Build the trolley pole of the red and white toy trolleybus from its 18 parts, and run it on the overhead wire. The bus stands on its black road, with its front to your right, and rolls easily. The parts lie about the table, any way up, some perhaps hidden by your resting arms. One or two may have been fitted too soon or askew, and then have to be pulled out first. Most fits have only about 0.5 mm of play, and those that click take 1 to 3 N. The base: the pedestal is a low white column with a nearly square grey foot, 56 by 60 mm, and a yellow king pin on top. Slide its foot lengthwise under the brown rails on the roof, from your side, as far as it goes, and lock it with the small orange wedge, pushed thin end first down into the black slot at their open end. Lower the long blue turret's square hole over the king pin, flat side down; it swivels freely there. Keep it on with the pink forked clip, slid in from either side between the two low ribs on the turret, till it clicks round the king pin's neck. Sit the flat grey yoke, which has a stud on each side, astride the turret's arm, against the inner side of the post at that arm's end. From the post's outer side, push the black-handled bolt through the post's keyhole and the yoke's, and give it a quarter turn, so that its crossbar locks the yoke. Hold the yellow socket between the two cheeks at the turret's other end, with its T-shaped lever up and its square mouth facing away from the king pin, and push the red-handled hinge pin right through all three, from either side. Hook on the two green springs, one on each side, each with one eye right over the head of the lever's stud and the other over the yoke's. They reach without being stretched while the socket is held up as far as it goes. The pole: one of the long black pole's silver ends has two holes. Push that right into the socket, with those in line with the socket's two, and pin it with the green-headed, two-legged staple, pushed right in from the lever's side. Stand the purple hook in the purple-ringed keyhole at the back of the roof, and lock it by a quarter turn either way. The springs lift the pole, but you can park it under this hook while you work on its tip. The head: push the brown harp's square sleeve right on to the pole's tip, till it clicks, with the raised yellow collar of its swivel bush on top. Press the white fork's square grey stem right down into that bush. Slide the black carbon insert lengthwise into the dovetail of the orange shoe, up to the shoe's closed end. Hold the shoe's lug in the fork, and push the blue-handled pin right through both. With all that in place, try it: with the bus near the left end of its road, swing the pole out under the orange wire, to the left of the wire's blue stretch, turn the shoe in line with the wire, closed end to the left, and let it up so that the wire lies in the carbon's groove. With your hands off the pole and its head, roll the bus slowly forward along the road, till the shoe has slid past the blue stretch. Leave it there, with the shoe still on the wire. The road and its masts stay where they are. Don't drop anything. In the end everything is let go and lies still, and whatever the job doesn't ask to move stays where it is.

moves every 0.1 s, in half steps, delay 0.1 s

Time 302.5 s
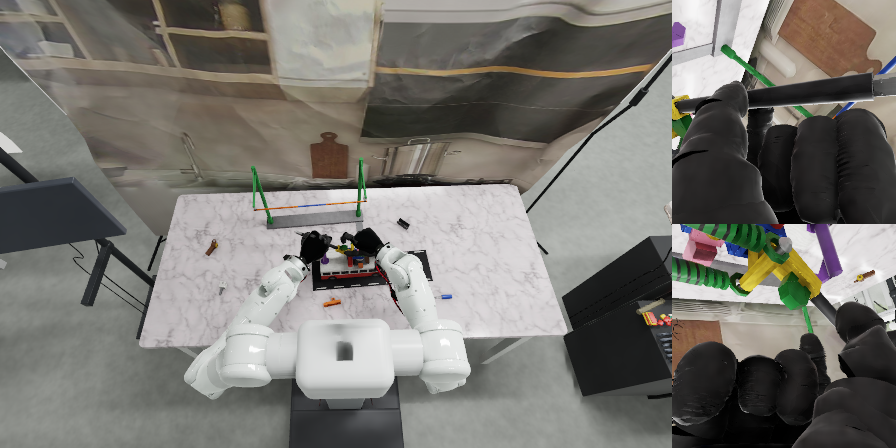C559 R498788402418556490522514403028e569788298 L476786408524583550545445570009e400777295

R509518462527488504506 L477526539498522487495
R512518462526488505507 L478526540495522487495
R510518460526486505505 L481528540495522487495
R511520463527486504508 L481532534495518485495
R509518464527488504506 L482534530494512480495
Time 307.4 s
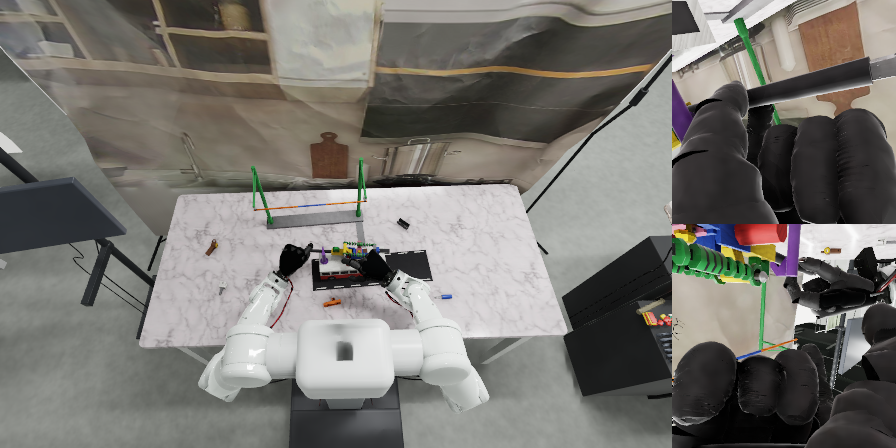C559 R501794385414551497537558428048e581784286 L465811411572553545506430572009e409782293

L501494501
L501494501
L501496501
L501496501
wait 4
L500498500501500499519
L500498500501500499519
L500500500500500500511
L497506500
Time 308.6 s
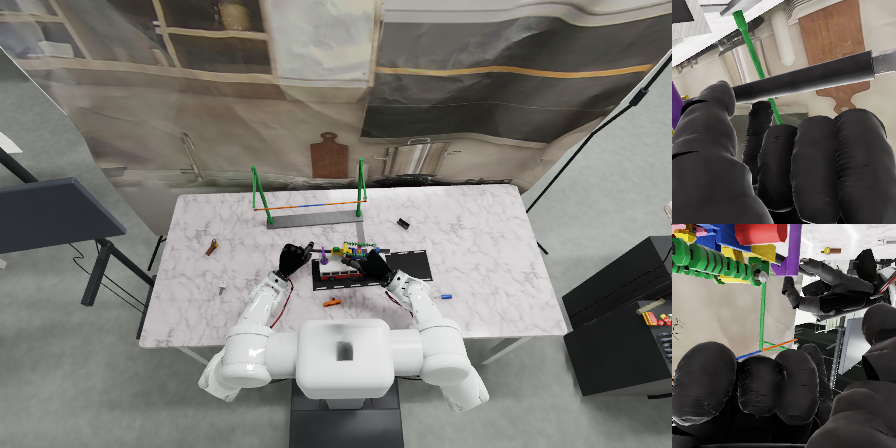C559 R501794385414551497537558428048e581784286 L465809411573551546506429570021e409782293

L499506499
L499504499
L499504499
L499504499
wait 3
L498482496
L498460490
L483454495499492501500
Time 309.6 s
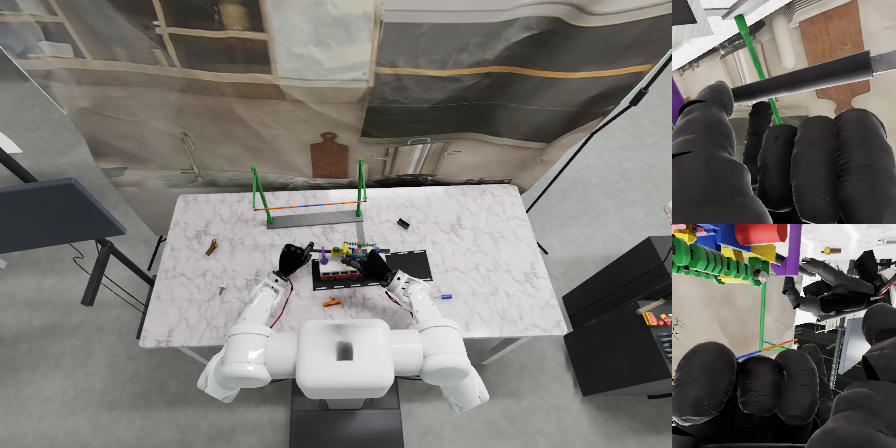C559 R501794385414551497537558428048e581784286 L465808410572553545506430572022e408782292

L469462498494488503500
L449478504489482503500
L435486510486478503500
L449492507487484502500
L449492510489484503505
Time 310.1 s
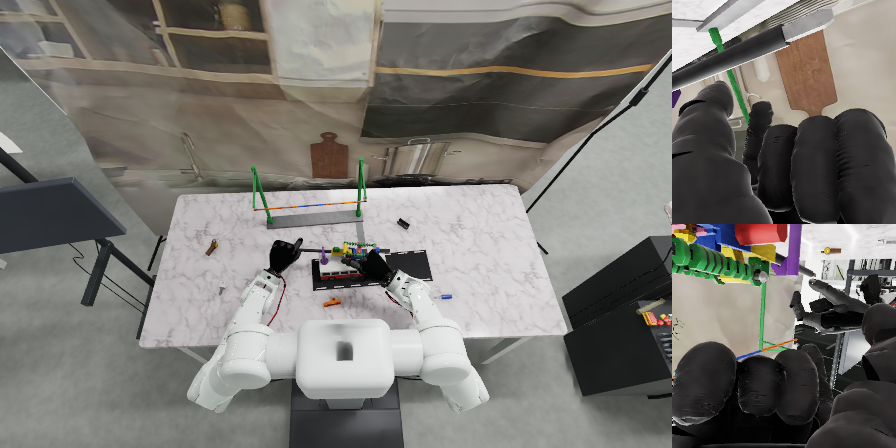C559 R501794385414551497537558428048e581784286 L454803411564559549497438578022e403778285

L438494513486478503505
L445492511489482503500
L446492510489482503500
L435494513484478502500
L446492510489482503500
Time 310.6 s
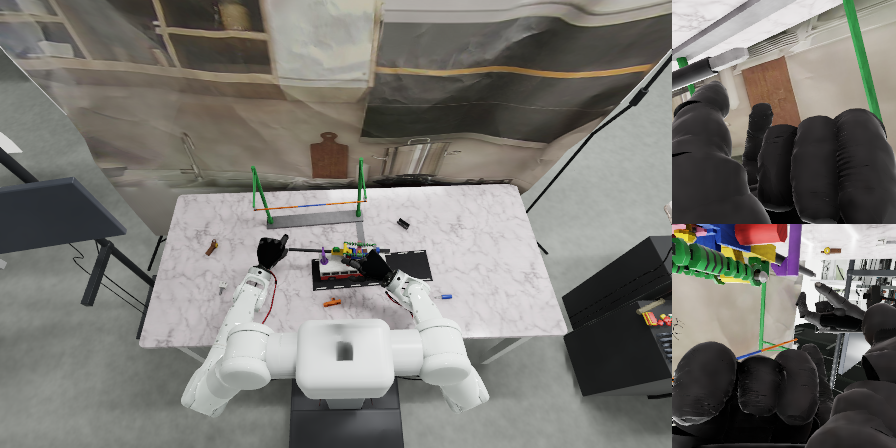C559 R501794385414551497537558428048e581784286 L440803414553567551485448584026e401776282

L445492511489482503505
L438496513484478502505
L447492512489482503500
L447492512489482503500
L435494516486478503500
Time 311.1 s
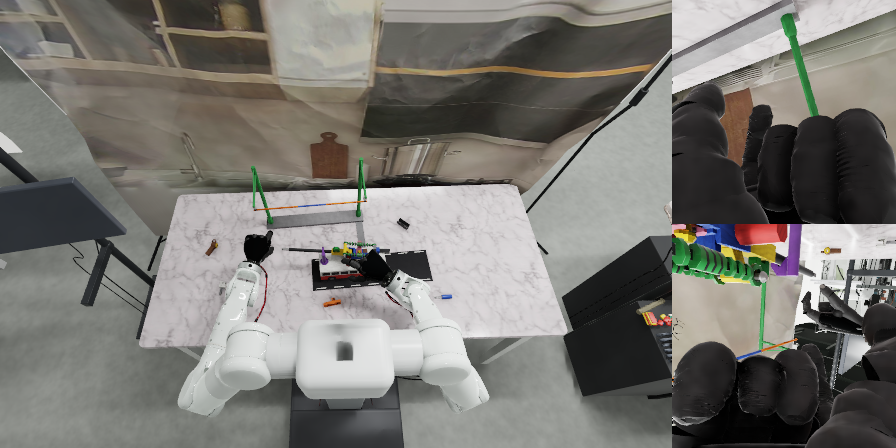C559 R501794385414551497537558428048e581784286 L425803416543576550471459587029e399775282

L447490515490482504500
L448494514489482503505
L438504515486478503505
L445502517489482503500
L447510515489482503500
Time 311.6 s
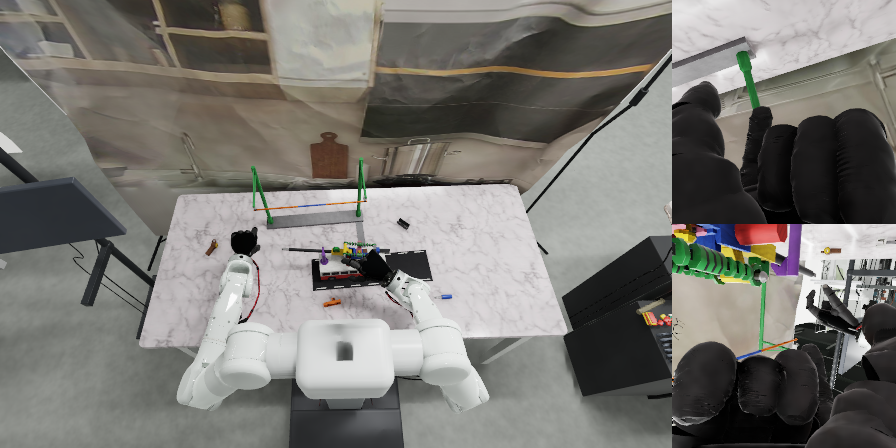C559 R501794385414551497537558428048e581784286 L410805419531583546457470585033e398775286

L438516515486480503500
L445518514489482503500
L447520515489482503500
L442530514486480503500
L444526515486480503500
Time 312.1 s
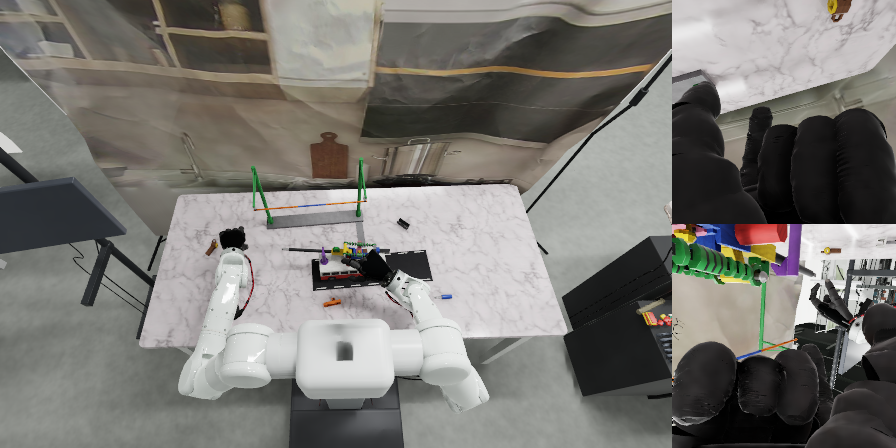C559 R501794385414551497537558428048e581784286 L395810422521589539443478579033e397775293

L447528515486480503506
L444530518486480503506
L447530515487482502500
L447528515487482502500
L442530517486480503500
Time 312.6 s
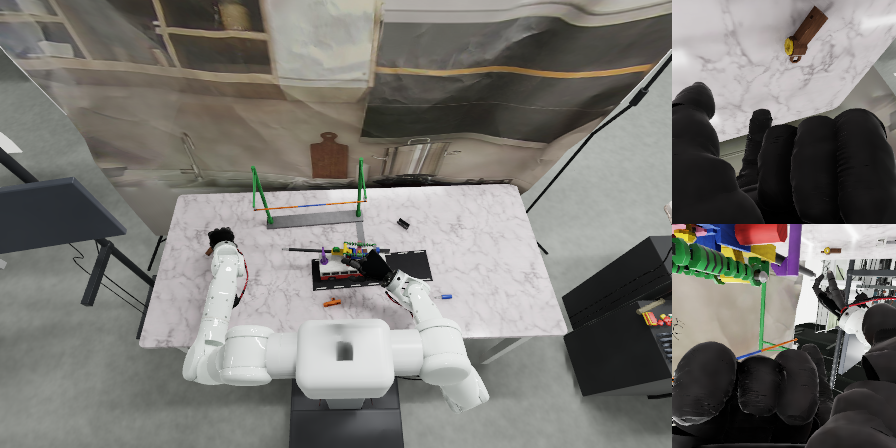C559 R501794385414551497537558428048e581784286 L380818424512595530431486571038e398775303

L447528518487480502500
L448528517487480502505
L447530515486480503505
L449528515487482502500
L471516513492490500500
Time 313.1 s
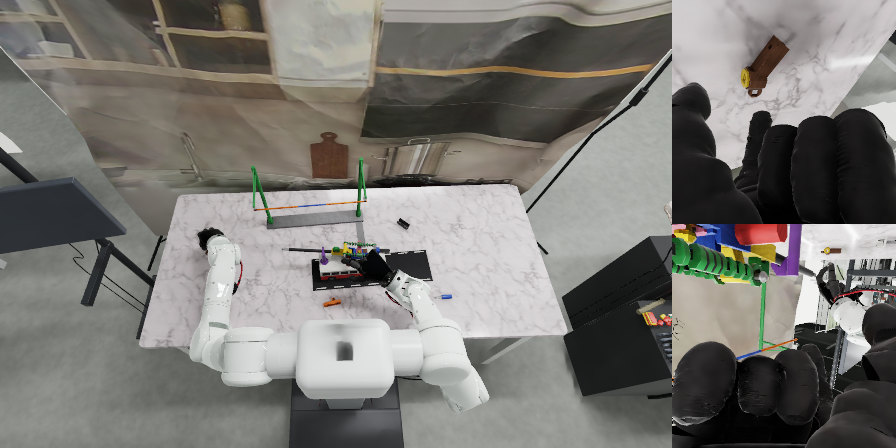C559 R501794385414551497537558428048e581784286 L366827427505598519419493559042e400774315

L476512510494492500500
L478514509494490500500
L478512509493490502500
L483508509496494502500
L486508509497494500500
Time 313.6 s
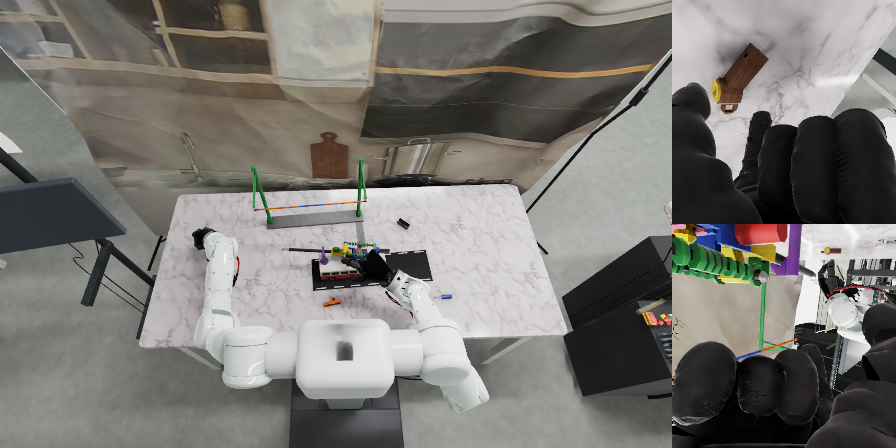C559 R501794385414551497537558428048e581784286 L359830429502599513415495552042e402771324

L487508507
L490506507497496500500
L492506506497496500500
L493506507497496500500
L493504507
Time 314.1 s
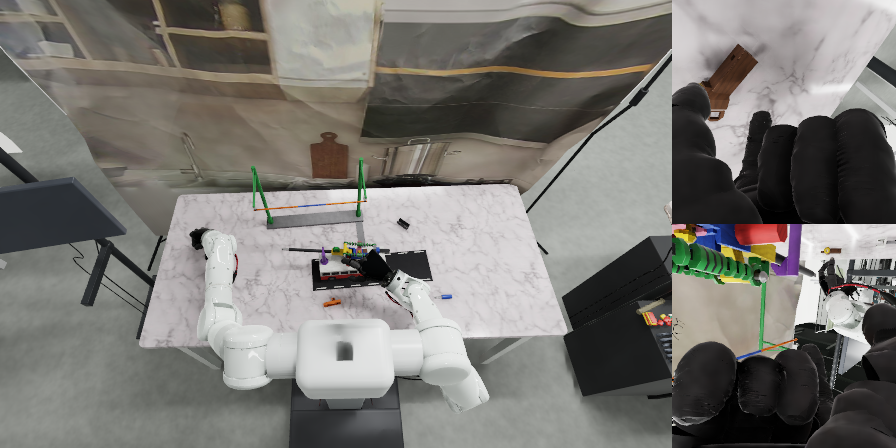C559 R501794385414551497537558428048e581784286 L355833429501600510412496548042e404770328

L497500506
L502498504
L503498503
L503498503
L504498504
L503498503
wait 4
L499518499500500500488
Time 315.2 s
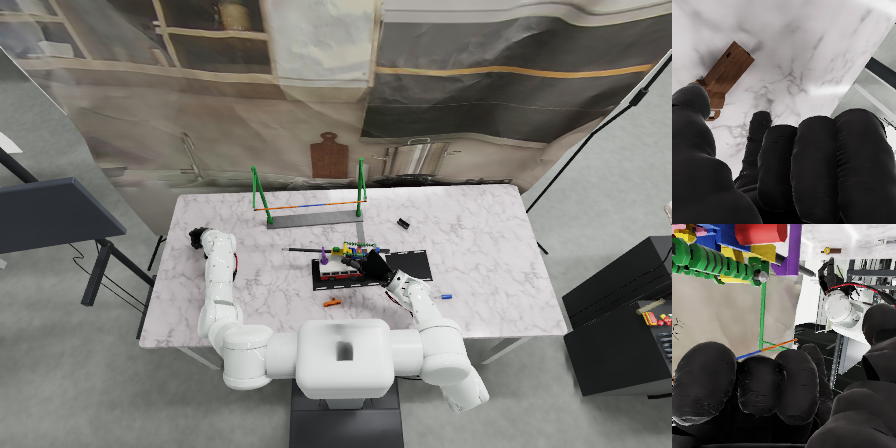C559 R501794385414551497537558428048e581784286 L354833430501600509412496548042e404769330

L498532496500502497488
L498534493
L496526493
L497522494500502500500
L497520494
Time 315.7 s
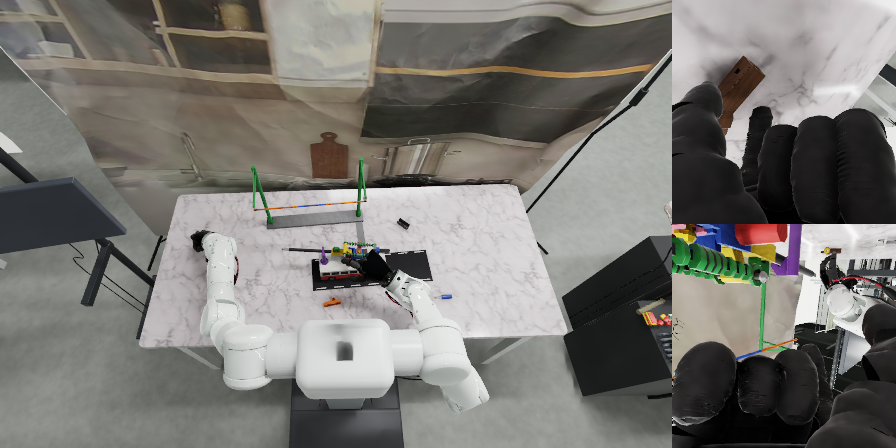C559 R501794385414551497537558428048e581784286 L354839430502599510413497549032e406769331

L497516494
L497516494
L497514497
L497512497
L497510497500500500486
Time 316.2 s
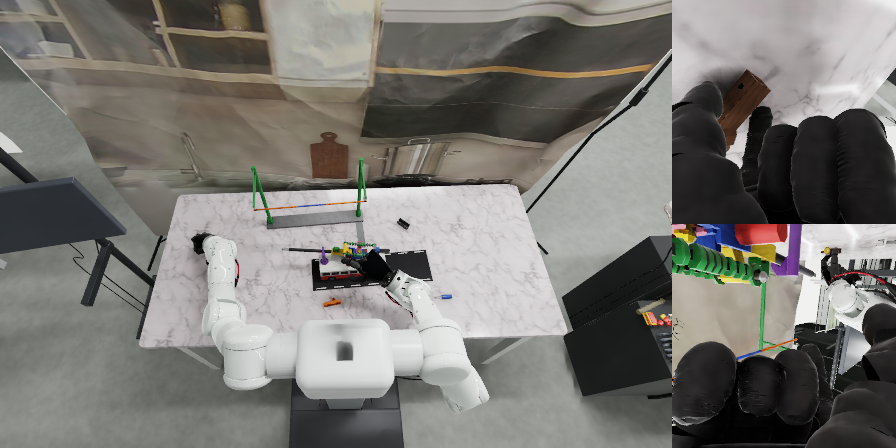C559 R501794385414551497537558428048e581784286 L354842429502600510413497550032e406769332

L499508499500500500486
L498506496500498500479
L499502499500498500484
L499502499500500500491
L499502499500500500491
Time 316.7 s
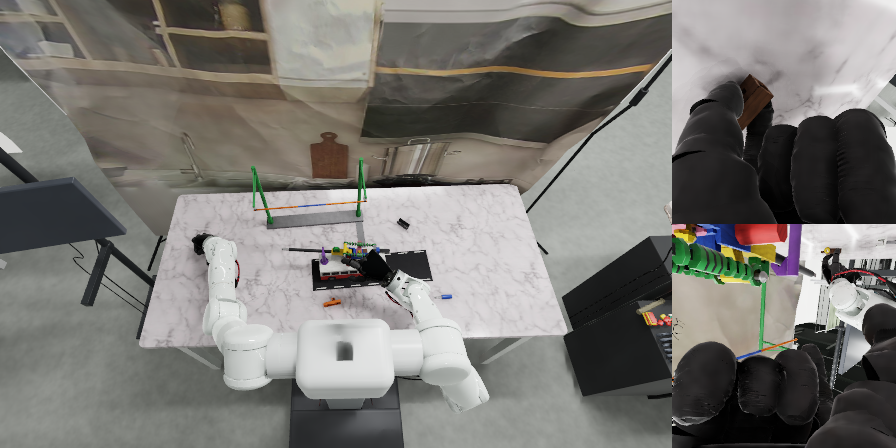C559 R501794385414551497537558428048e581784286 L354843429502599510413497549013e407769332

L499502499500500500491
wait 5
L500486497
L500472497
L499460501
L497458503
L499472501
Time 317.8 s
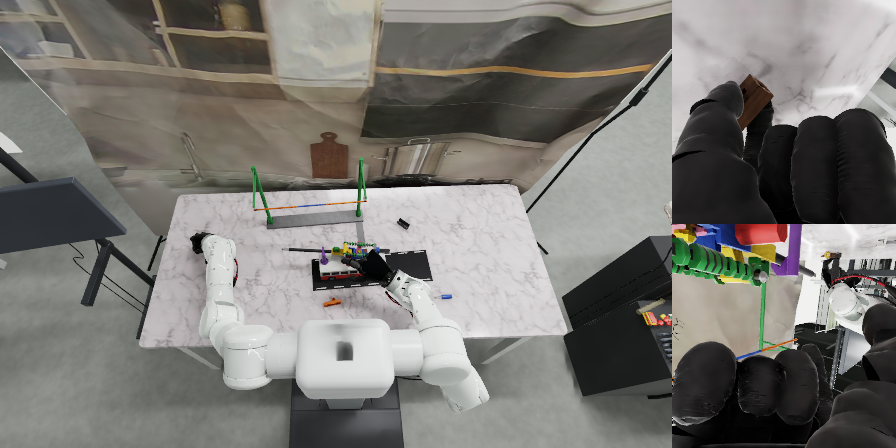C559 R501794385414551497537558428048e581784286 L354839428503600509413498549013e405770330

L500488503
hold
L500496503
L500496503
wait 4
Re526490511
Re551478524
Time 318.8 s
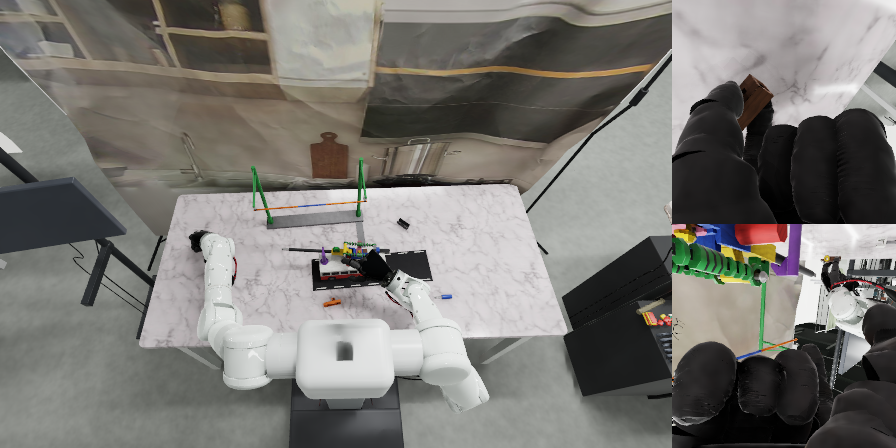C559 R501794385414551497537558427048e582783287 L354836428502599510413497549013e404770328

Re559472531
Re560468536
Re552470533
hold
R504502501
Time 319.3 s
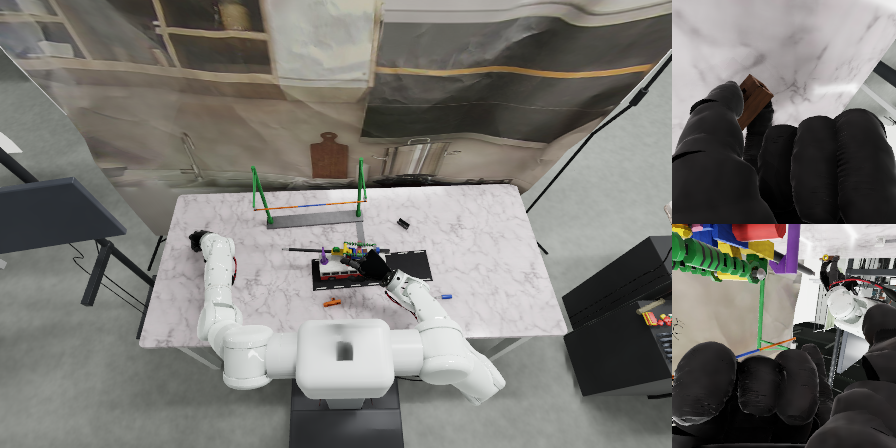C559 R500794385414551496538558428048e592779292 L354836428502599510413497549013e404770328

R504502504
R501500501
R503502500
hold
hold
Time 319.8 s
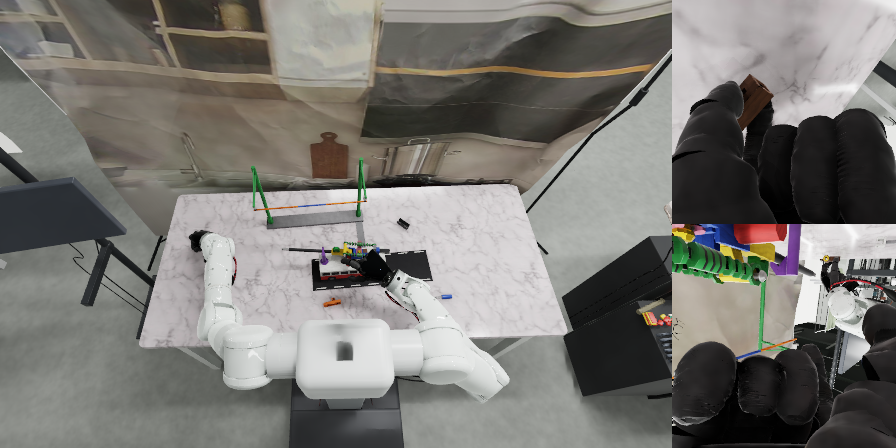C559 R501794385414551496537558428048e594777293 L354836428502599510413497549013e404770328

hold
hold
Le477482500
Le456460502
L493498499e449448507
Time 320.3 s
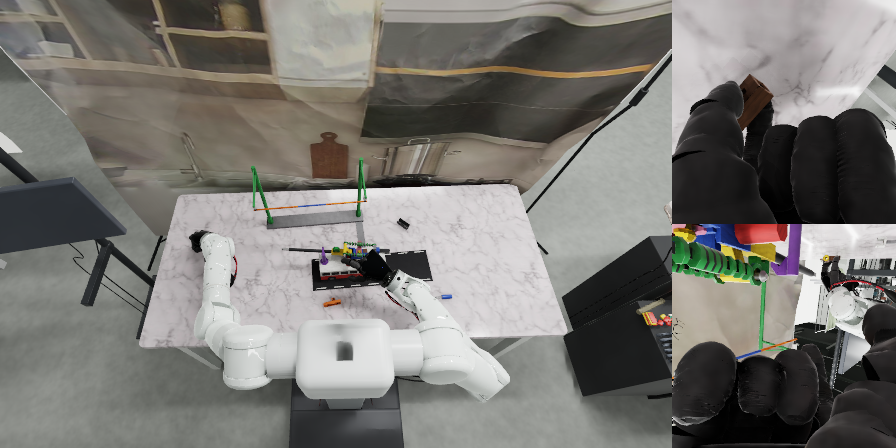C559 R501794385414551497537558428048e594777294 L354836429505599511413499549013e401768329

L494500497e454442514
L477494492497498506491e454432519
L459484488500494508491e454422522
L453482485502492507491
L447484480500490508491
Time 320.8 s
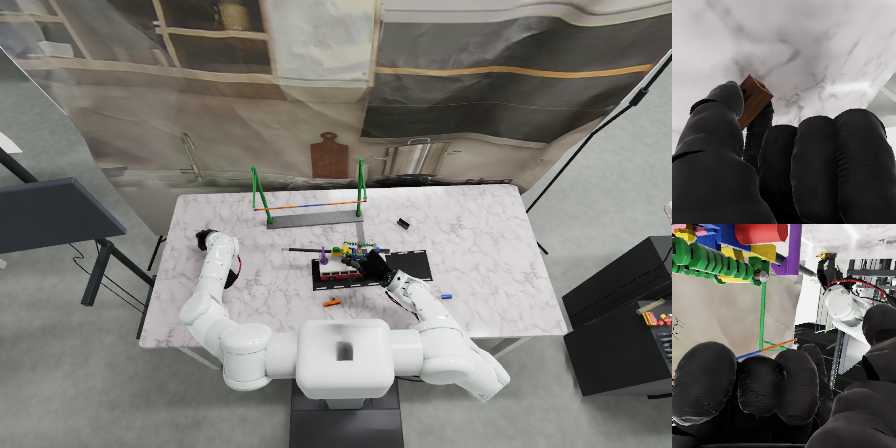C559 R501794385414551497537558428048e594777294 L360838431506599509416500554013e395759331

L452488481500488506491e472454509
L457488484502488504491e473454510
L447484480502490507491
L440486476500488508491
L446490476500486506491
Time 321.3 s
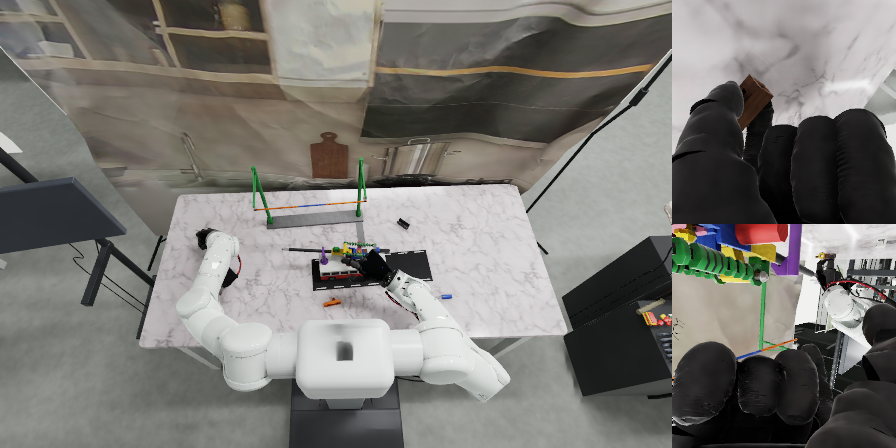C559 R501794385414551497537558428048e594777294 L359837431505599509415499553013e393755333

L466494484500492503491
L480496489
L489498492
L496500496
hold
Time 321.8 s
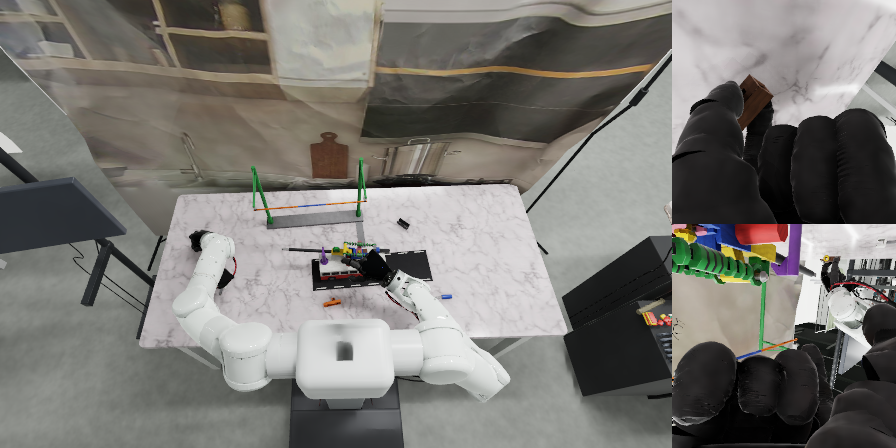C559 R501794385414551497537558428048e594777294 L354836429503600509413498550013e391753333

hold
hold
hold
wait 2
R473486510494498489500 L516486498504494490491
R448474519487496479500 L530472495507488479491
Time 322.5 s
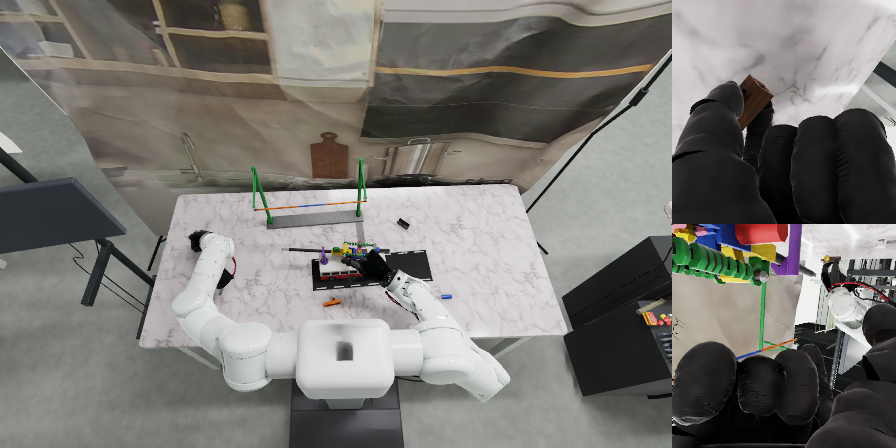C559 R500794385415553496539556427048e594777295 L354836428504599510413499549013e390752332

R445458517490496485500 L530470495507490479491
R445460517490496485500 L530470495507490479491
R438462518488494480500 L534470494505488474491
R445460517493494485500 L528472497504490479491
R445462517491496483500 L528472497505490480491
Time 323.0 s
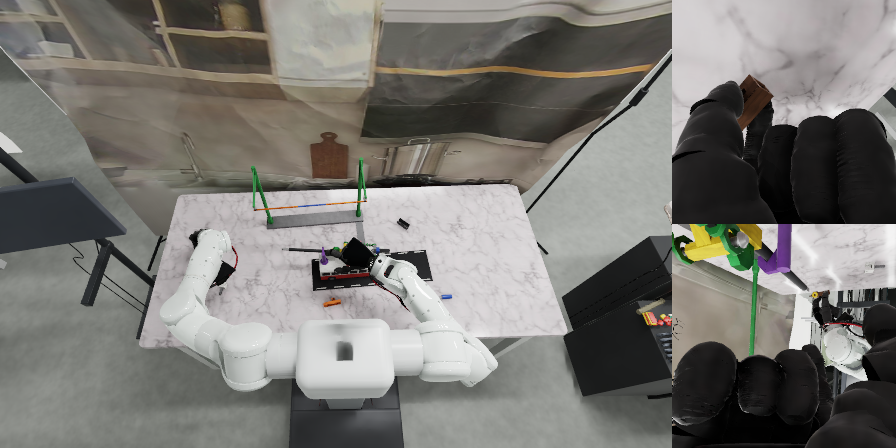C559 R487788390426566486550538422048e588780306 L362828427523596517409515539013e385749327

R440464520487496479500 L534470494507488476491
R445460517491494486500 L528472494507490479491
R445462520491494486500 L528470494505490480491
R441468521487496479500 L532470492505488477491
R445464520491496483500 L528472497507490479491
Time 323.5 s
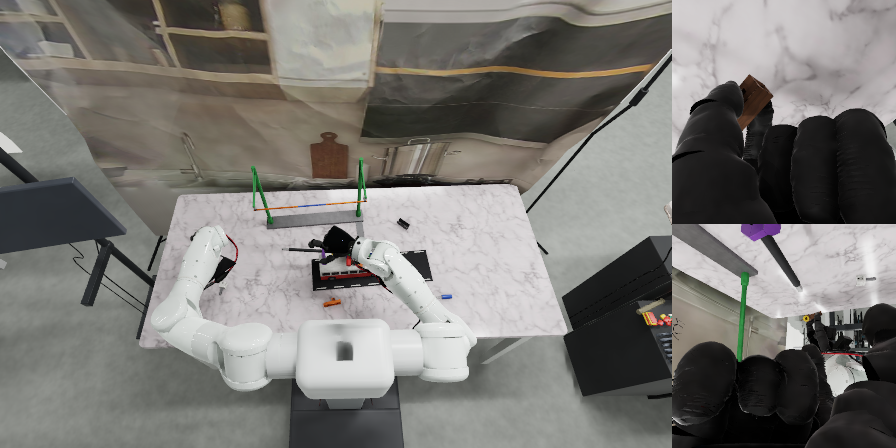C559 R474781395439575475557519420048e577781323 L370821426539589525410531531013e382747323

R445466520490496482500 L528472494507490479491
R441468521487496479500 L532468492507486476491
R444464518491494483500 L527472495505490480491
R447468521490496482500 L527472495505490480491
R442470522485496478500 L531468494507488476491
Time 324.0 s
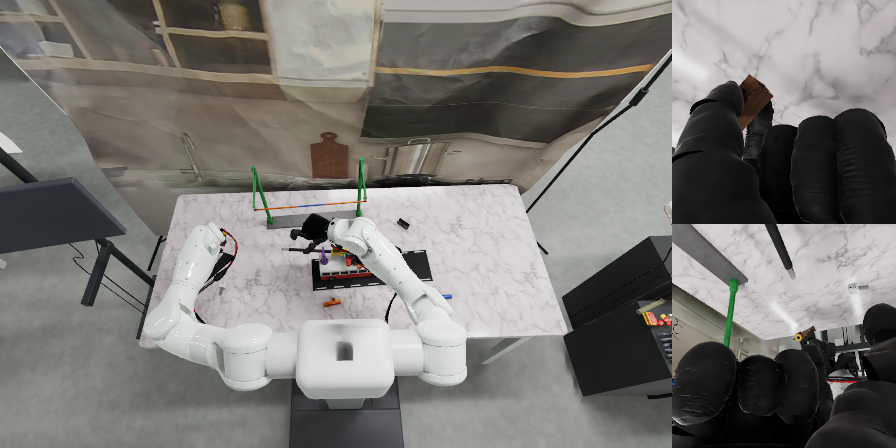C559 R460773400454581464562500421048e560774343 L377813424553578534415547524013e379745318

R447468518488496483500 L527470495505490480491
R447468521490496482500 L525476494507488481491
R442470522485496478500 L531476494507486479491
R448470519488496483500 L527480492505488480491
R475486512496500490500 L530482495507484479491
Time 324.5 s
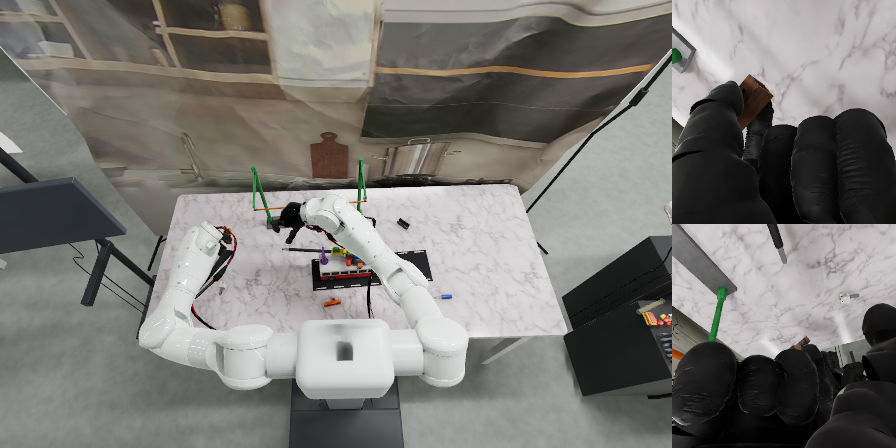C559 R446766404470583452563480425048e543759356 L385806423563564545424562518013e378746314

R493498504 L535484492508480474491
L542492491508478474491
L541500489508474474491
L542506491508472474491
L534510488505472480491
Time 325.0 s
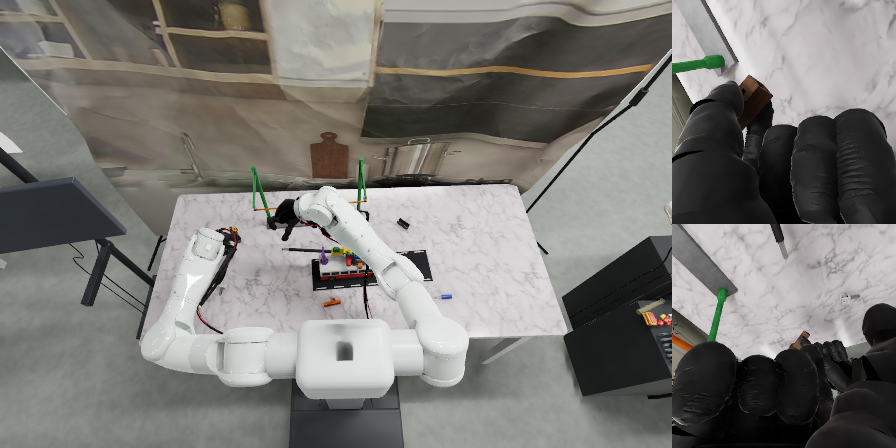C559 R445765406472583452562477425048e539755358 L395803422564545563438578508013e379751308

L534512488505472480491
L538512489507474479491
L541510489508472477491
L541508489508470474491
L541510489508472474491e528542474
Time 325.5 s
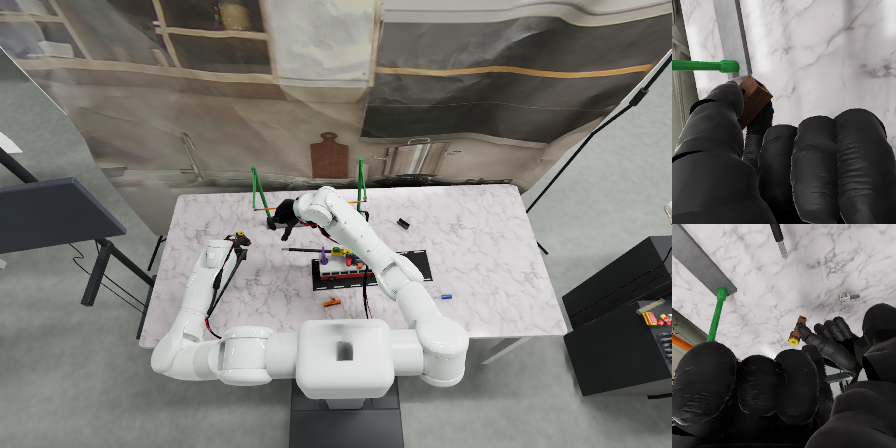C559 R444765405472583452562477425048e539755358 L404805419552529580453588498013e384760302

L539508491509472476491e521528476
L535510489507472479491
L544512489507472476491
L541510492508470474491e526528481
L541508489508470474491e524522481
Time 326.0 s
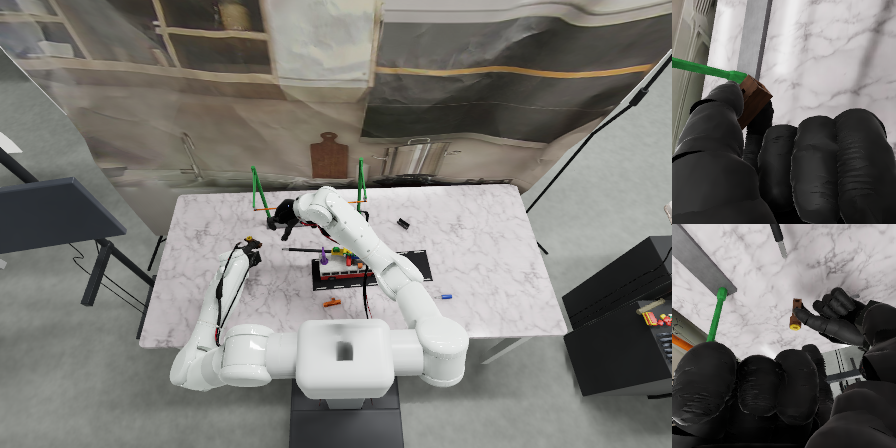C559 R444765405472583452562477425048e539755358 L414807418533513593475597496013e393771296

L539512488507472479491
L545512488507472476491
L530508492504484484491
L525508494503490489491
L521506495504486487491
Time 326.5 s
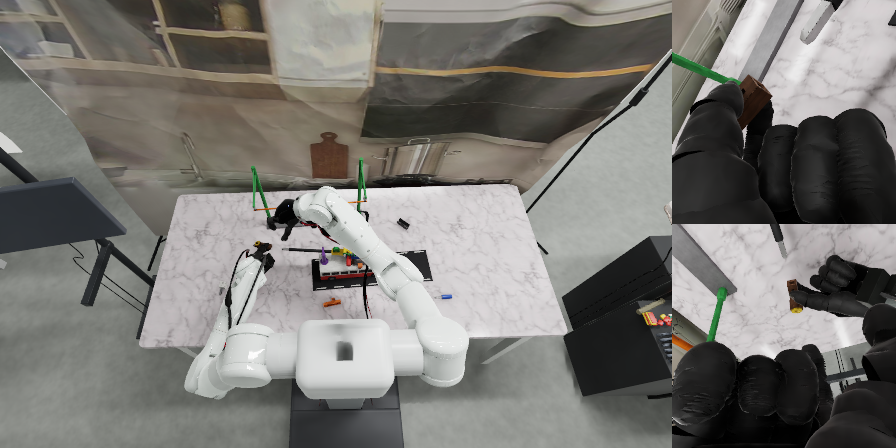C559 R444765405472583452562477425048e539755358 L422809416514503599492600498013e401778293

L527508492503486486491
L515506495501492493491
L514506497
L513506498
L517508497500498497491
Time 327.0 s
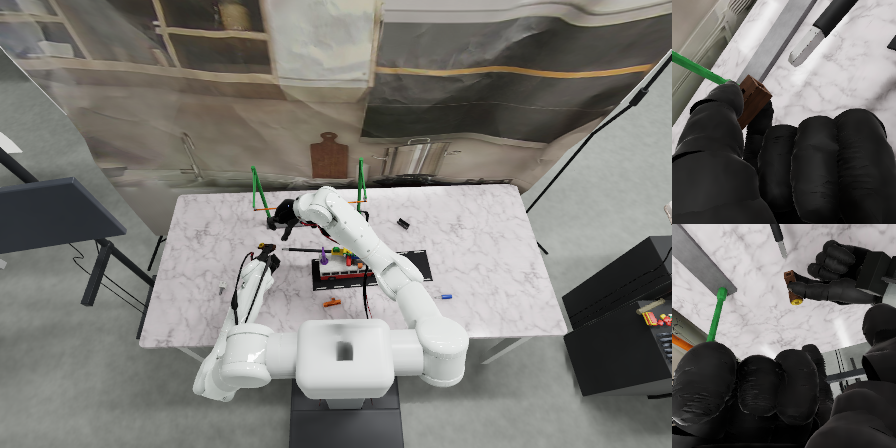C559 R444765405472583452562477425048e539755358 L426810415506501600499600499013e405781292

L516506498
L516506498
L510504498
L506502500
hold
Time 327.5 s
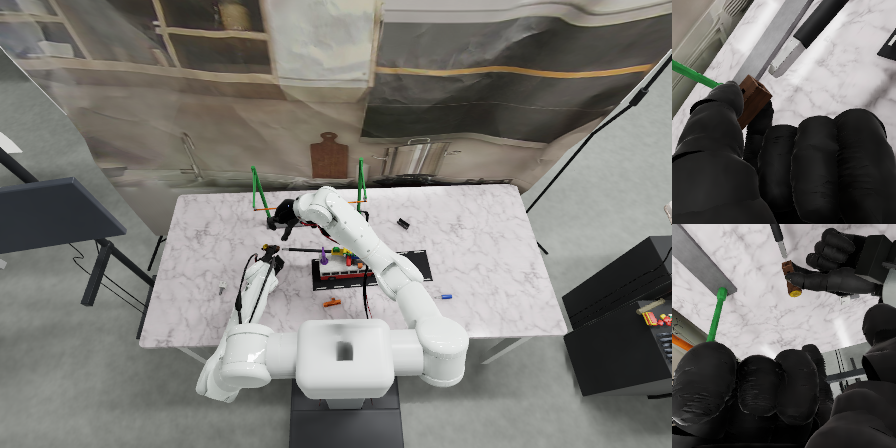C559 R444765405472583452562477425048e539755358 L429811415506501600500600499013e407782291

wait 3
L504500498504498498491
L510500496507498498491
L515504493
L514504494
L513500498
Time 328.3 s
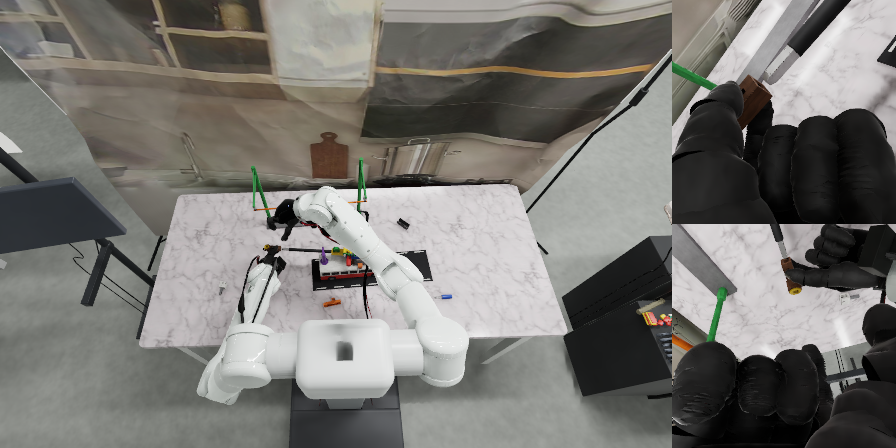C559 R444765405472583452562477425048e539755358 L431811414505497600500600503013e408782290

L513500498
L513500498
L513500498
L508500500
hold
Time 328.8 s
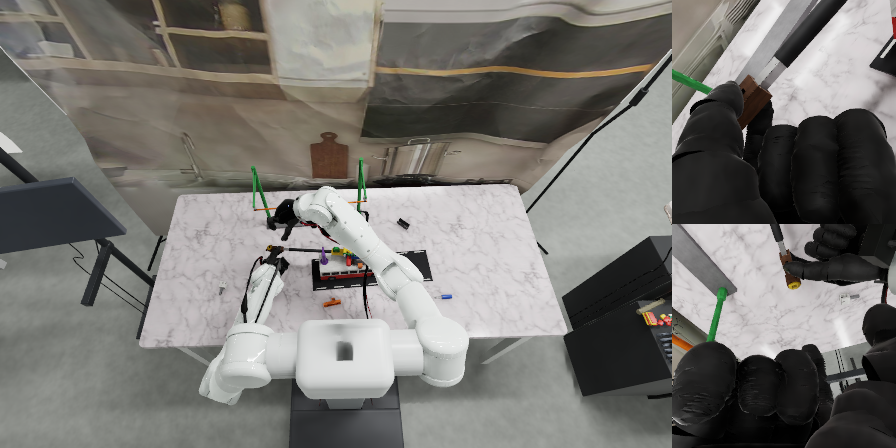C559 R444765405472583452562477425048e539755358 L433811414505498600500600502013e409783290

hold
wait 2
R494508497493514502500
R486516495487528502500
R480520489487532502495
R479520488487532502495
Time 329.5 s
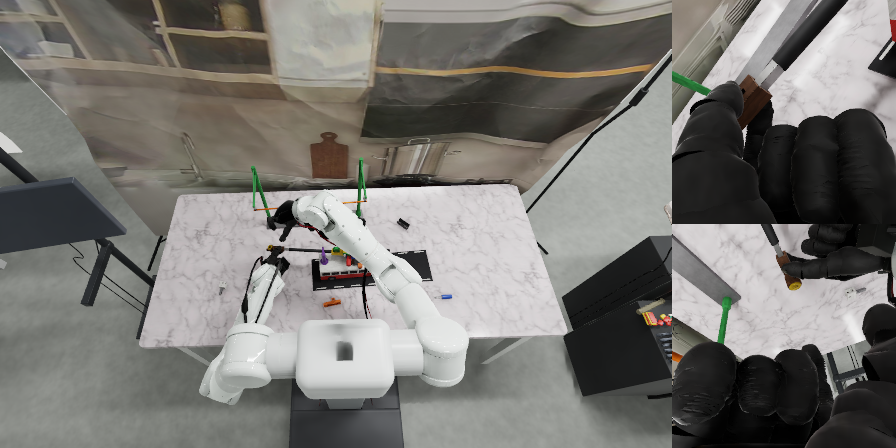C559 R443767406465580452551473418048e537757357 L434811414505498600500600502013e409783290

R480520486487532502495
R480522486487532502500
R484526490484530502500
R490530493483528500500e496502496
R506542503482526496494e504500501
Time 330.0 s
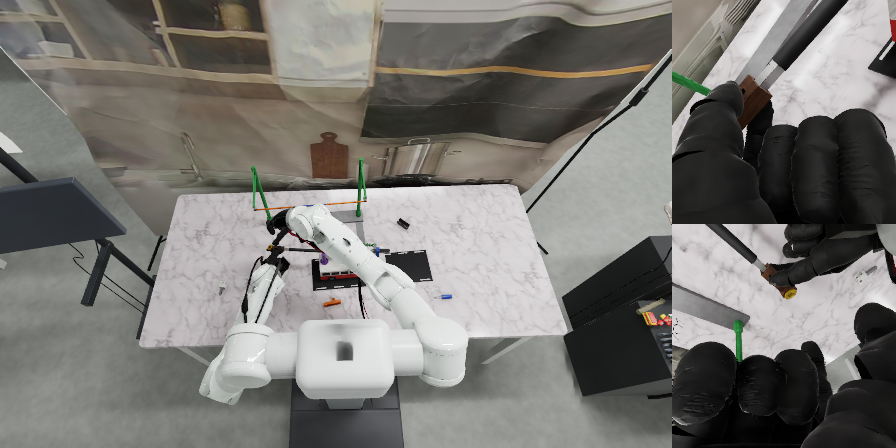C559 R438772404450574455526463411042e533761353 L434811414505498600500600502013e409783290

R519550510481524493494
R533558518479520491495
R539562518477516492500
R536548518481514493500
R536548518481512493500e516494510
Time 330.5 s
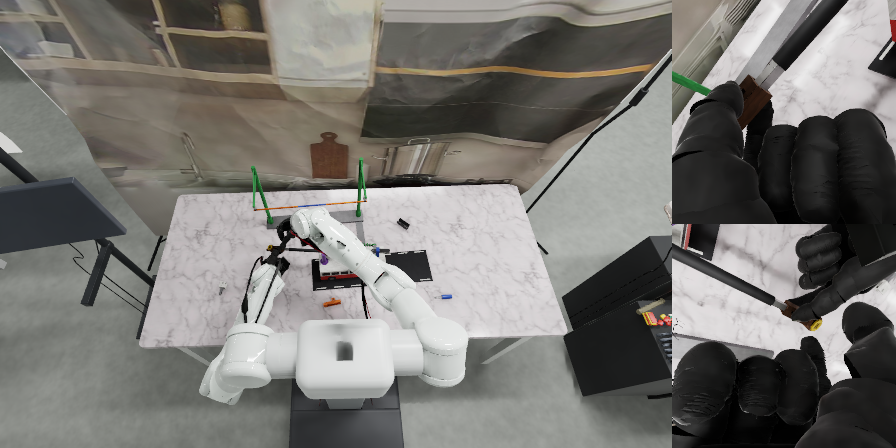C559 R444785406446569452507447416033e534761353 L434811414505498600500600502013e409783290

R539550520481510493500e517492511
R544552526484510490500
R526534514489506495500
R521526512490506496492
R523524511490506496492
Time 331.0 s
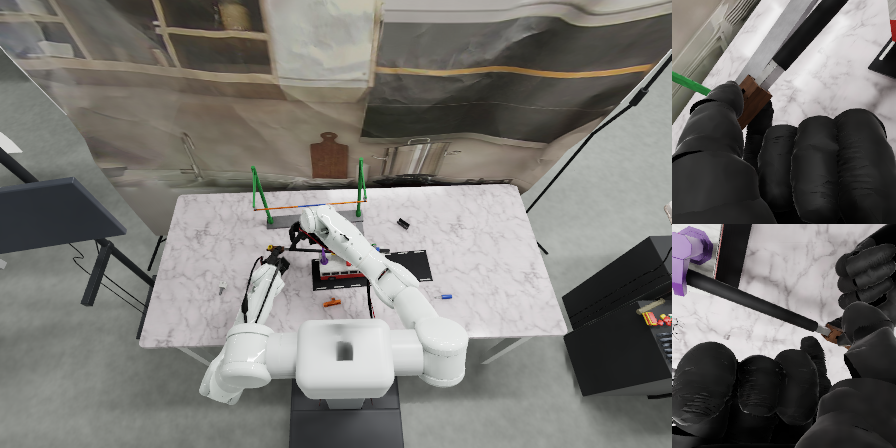C559 R451795410446565446498435424030e536760355 L434811414505498600500600502013e409783290

R521524509491504497500
R516520510493504499500
R516516510494504497500
R513512507494502497500e507490510
R509510505e509490508
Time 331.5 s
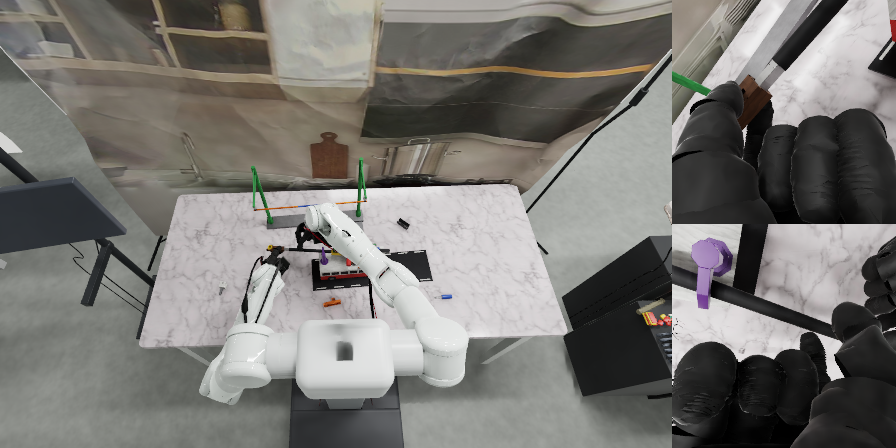C559 R455800411446563444494430428024e536759355 L434811414505498600500600502013e409783290

R513514510497504497500
R513514507496504499500
R511512505496504499500
R507506504
R503500503
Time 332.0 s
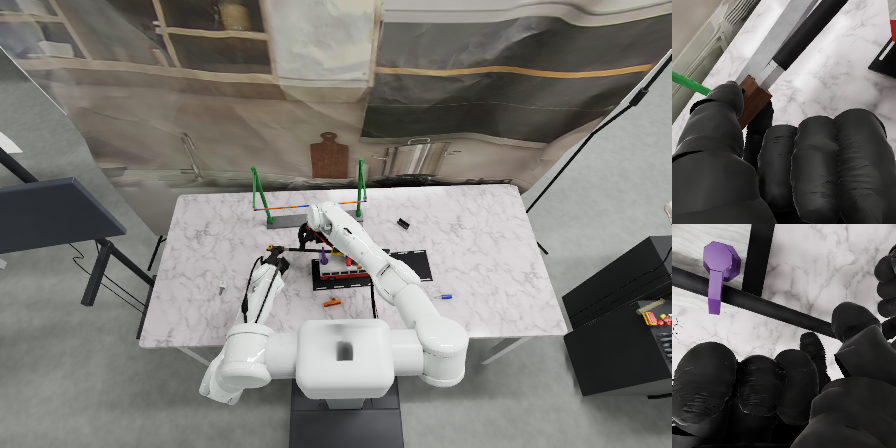C559 R457803412446562443492428431024e537758356 L434811414505498600500600502013e409783290

hold
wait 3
R501512501503500500500
R500524503508500500500
R500528500508498500500
R500518497
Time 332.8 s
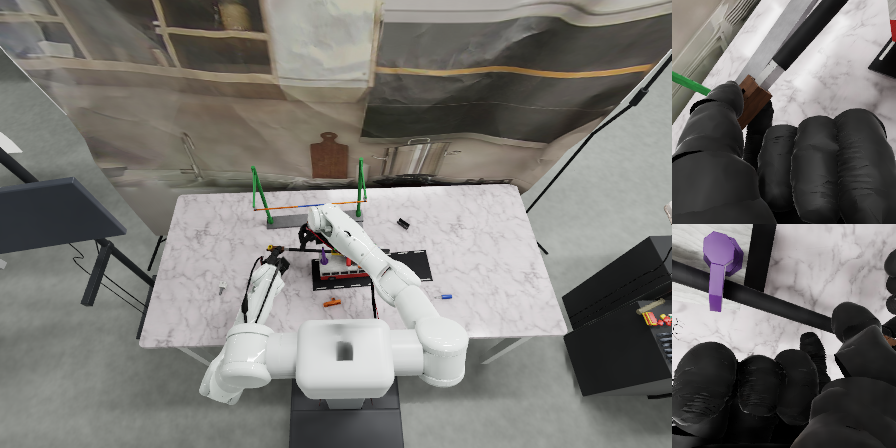C559 R457806413445563445492431428024e537759355 L434811414505498600500600502013e409783290

R501514499
R503516500
R501518499
R501518499
R500518497
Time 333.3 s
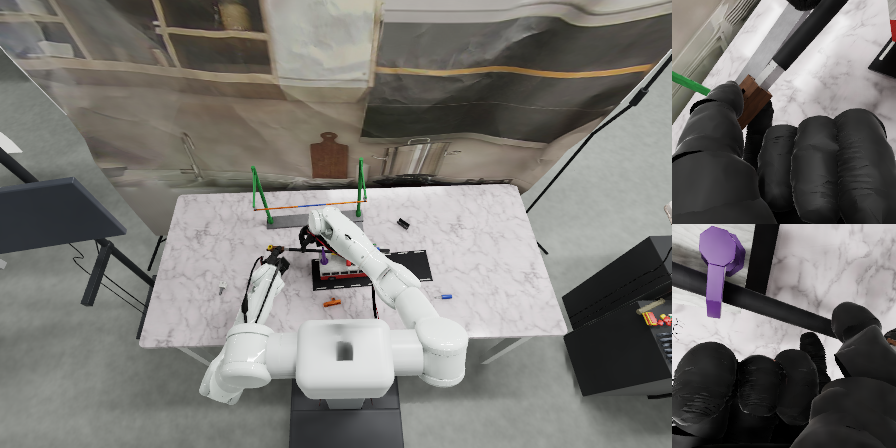C559 R457809414446564446492431428024e537761354 L434811414505498600500600502013e409783290

R498514496
R497508497501500499476
R497504497501500499476
R499504499501500499493
R499504499500500500493
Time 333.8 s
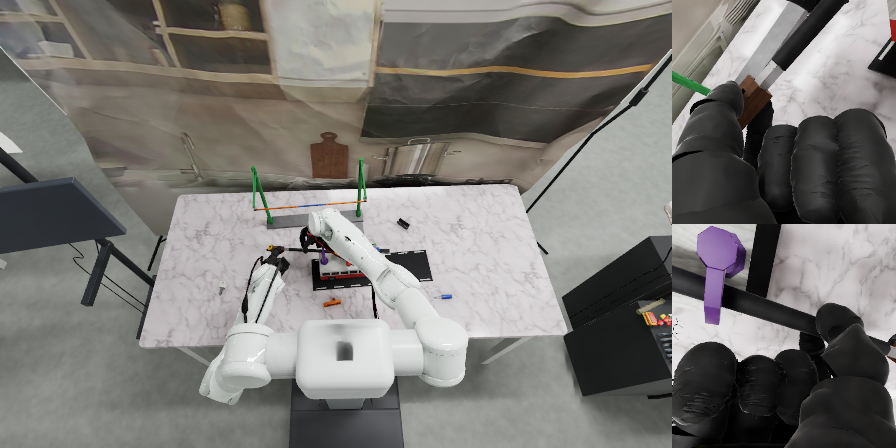C559 R457811413446564446491432428010e537761354 L434811414505498600500600502013e409783290

R500504497500500500493
R500502497
R501502499
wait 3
L504500501503500500491
L507500501
L510500498503500500491
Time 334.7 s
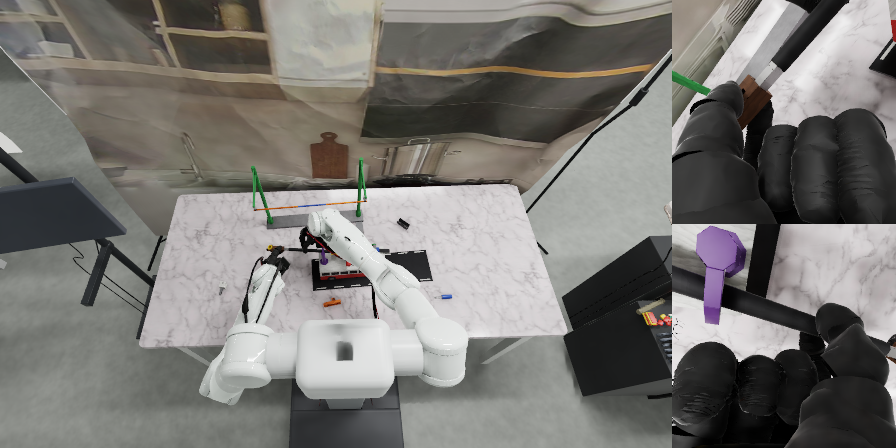C559 R457811413446564446492432427010e537761354 L434811414505497600500600503013e410783290

L513500498
L516500498
L511500500
L508498500
L507498501
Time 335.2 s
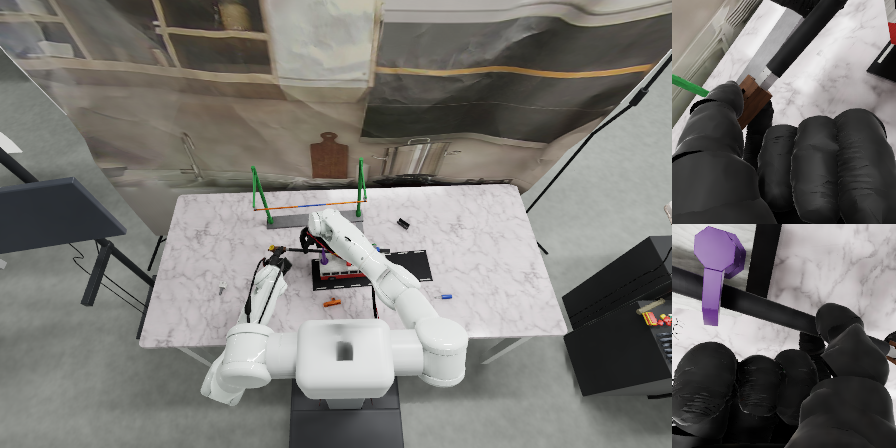C559 R457811413446564446491432427010e537761354 L435812414504496600500600504013e410783290

L507498501
L507498501
L506498500
L504498501
hold
hold
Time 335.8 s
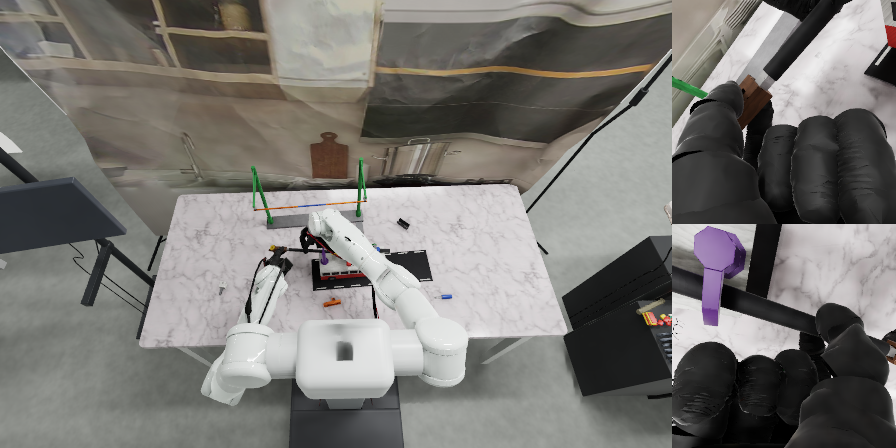C559 R458811413446564446491432427010e537761354 L436812414504496600500600504013e411783290

L506498500
L511498500
L514498500
L511498500
L506498500
L503498500
